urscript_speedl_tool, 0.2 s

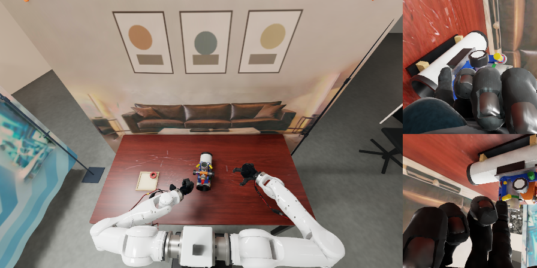R 235 1035 474, -41 90 -12, 31 2 -95, 73, tips -77 -109 163, -51 -199 171, -30 -151 102, -14 -149 95, -2 -130 70. L -135 1122 475, -28 75 60, 87 -7 49, 64, tips -49 119 204, -27 188 198, -1 133 118, 2 131 100, 14 126 83. Camera 1282, -1 77 63, 100 2 0

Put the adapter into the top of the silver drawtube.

speedl(in_tool([0.000, 0.000, 0.000, 0.00, 0.00, 0.00]), a=5) # right
rq_move(56) # right
set_thumb([0.000, 0.000, 0.000]) # right
set_index([0.000, 0.000, 0.000]) # right
set_middle([0.000, 0.000, 0.000]) # right
set_ring([0.000, 0.000, 0.000]) # right
set_little([0.000, 0.000, 0.000]) # right
speedl(in_tool([0.046, -0.066, 0.068, 0.14, -0.22, -0.64]), a=5) # left
rq_move(74) # left
set_thumb([0.000, 0.000, 0.000]) # left
set_index([0.000, 0.000, 0.000]) # left
set_middle([0.000, 0.000, 0.000]) # left
set_ring([0.000, 0.000, 0.000]) # left
set_little([0.000, 0.000, 0.000]) # left
